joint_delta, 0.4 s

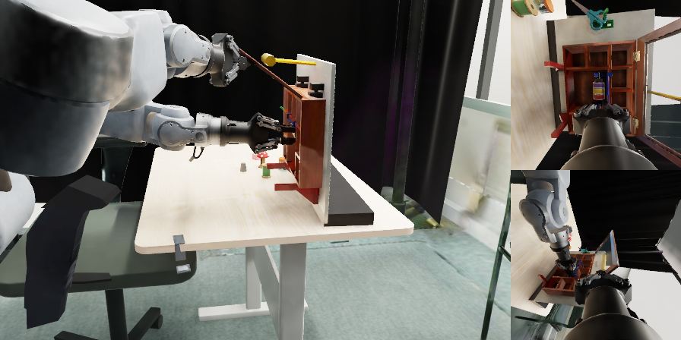R joints 0 56 -51 118 -27 -28 -15, 476 180 341, 59 80 -14, 8 11 99, 0. L joints 60 -49 -3 -101 -130 -24 3, 611 244 175, 99 -7 -7, 7 0 100, 17. Camera 350 -734 406, 15 94 -30, 99 -15 0

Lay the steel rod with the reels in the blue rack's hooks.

L501497503505501502505483
